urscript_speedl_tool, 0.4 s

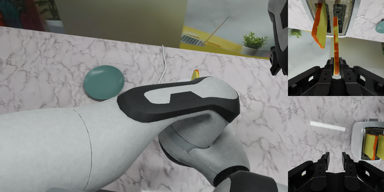R 380 546 400, -3 100 -1, -100 -4 -6, 27. L 163 631 371, 1 52 85, -100 7 -3, 10. Camera 931, 0 87 50, 100 0 0

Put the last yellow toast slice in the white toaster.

speedl(in_tool([0.000, 0.000, 0.000, 0.00, 0.00, 0.00]), a=5) # right
rq_move(173) # right
speedl(in_tool([0.022, 0.002, 0.013, -0.01, 0.02, 0.00]), a=5) # left
rq_move(254) # left
